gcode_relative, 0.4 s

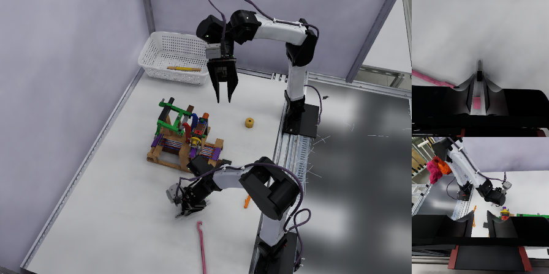R 256 -3 376, -20 94 -28, 97 15 -17, 29. L 320 249 19, 55 53 -64, 70 -71 1, 19. Camera 126 621 1074, 16 -55 -82, -96 -28 -1

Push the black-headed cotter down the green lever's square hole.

T1 G91 G1 X0.0 Y0.0 Z0.0 A0.0 B0.0 C0.0 S29.0
T2 G91 G1 X3.0 Y3.5 Z4.3 A0.0 B0.0 C0.0 S17.6
